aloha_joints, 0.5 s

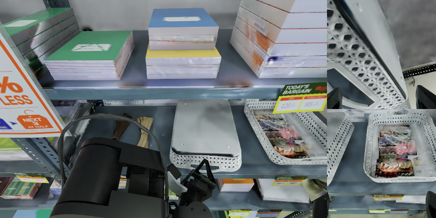R joints 53 7 53 -91 41 36, 105 -355 229, 84 3 -54, 1 -100 -4, 98. L joints -90 118 28 76 -68 -83, 159 -26 78, 93 -35 -8, -4 -34 94, 74. Camera -87 74 557, 74 2 -67, 1 -100 -2
[-1.564, 2.056, 0.492, 1.333, -1.190, -1.455, 0.76, 0.923, 0.131, 0.929, -1.592, 0.717, 0.636, 1.00]

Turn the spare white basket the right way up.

[-1.588, 2.239, 0.679, 1.464, -1.278, -1.626, 0.76, 0.923, 0.131, 0.929, -1.592, 0.717, 0.636, 1.00]
